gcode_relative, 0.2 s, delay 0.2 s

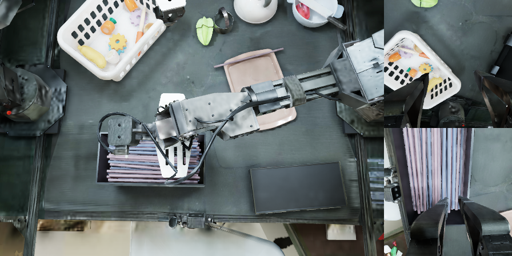R -149 52 198, 1 18 -98, 100 3 1, 12. L 116 65 280, 1 0 -100, -96 -27 -1, 62. Camera -250 -8 838, 21 3 -98, 1 -100 -3

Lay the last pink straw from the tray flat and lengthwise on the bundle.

T1 G91 G1 X15.6 Y-11.2 Z-0.9 A0.3 B-0.4 C0.8 S12.2
T2 G91 G1 X0.0 Y0.0 Z0.0 A0.0 B0.0 C0.0 S61.3
